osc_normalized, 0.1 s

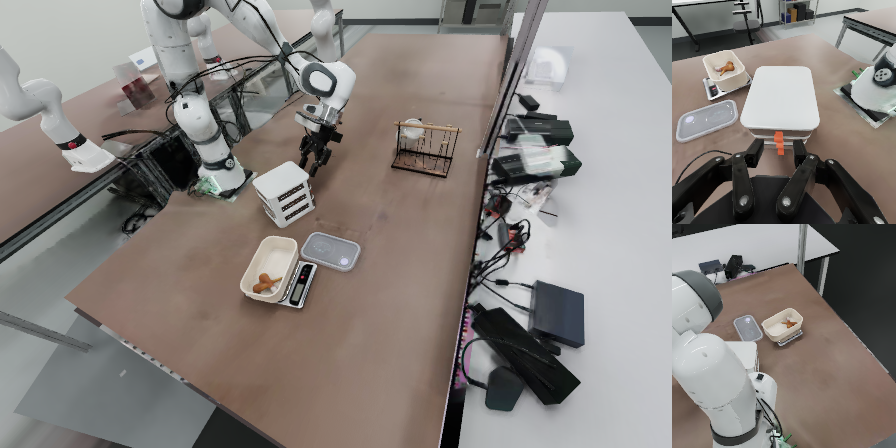R 392 49 129, -27 -58 -77, -90 44 -1, 47. Camera 880 -602 744, -34 56 -76, 91 41 -10

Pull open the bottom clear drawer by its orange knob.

[0.002, 0.005, -0.084, 0.000, 0.000, 0.000, -0.51]
